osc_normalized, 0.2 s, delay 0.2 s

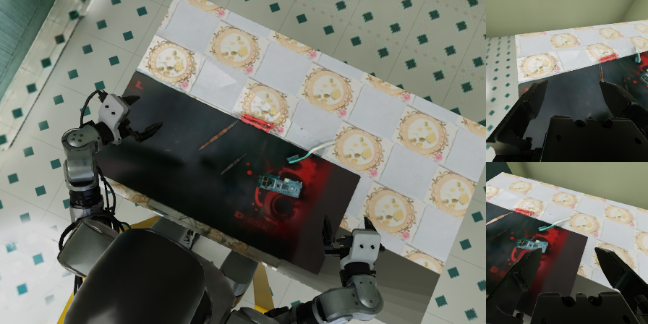R 242 -267 150, 73 34 -60, 42 -91 -1, 82. L 252 257 131, 79 -32 -53, -33 -94 8, 82. Camera 195 -27 840, 8 4 -100, 47 -88 0

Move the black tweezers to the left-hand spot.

[0.000, 0.000, 0.000, 0.000, 0.000, 0.000, -1.00, 0.076, -0.114, -0.051, -0.056, 0.023, 0.043, -1.00]
